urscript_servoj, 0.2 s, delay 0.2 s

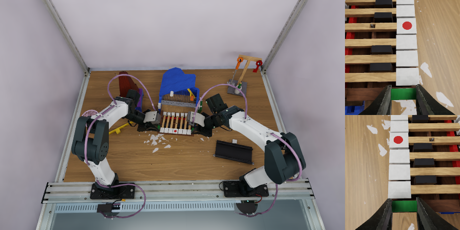R joints 27 86 56 -37 -32 -47, 254 -76 120, 6 62 -78, 99 -15 -4, 24. L joints -14 102 66 -50 50 81, 280 100 101, -15 -75 -64, -99 15 5, 24. Camera -146 26 968, 50 0 -87, -1 -100 -1
servoj([0.4724, 1.5016, 0.9793, -0.6406, -0.5554, -0.8165]) # right
rq_move(187) # right
servoj([-0.2518, 1.7845, 1.1512, -0.8647, 0.8672, 1.4135]) # left
rq_move(187) # left

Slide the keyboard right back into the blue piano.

servoj([0.4653, 1.5189, 0.9614, -0.5772, -0.5574, -0.8466]) # right
rq_move(204) # right
servoj([-0.2430, 1.7885, 1.1351, -0.8017, 0.8750, 1.4142]) # left
rq_move(202) # left
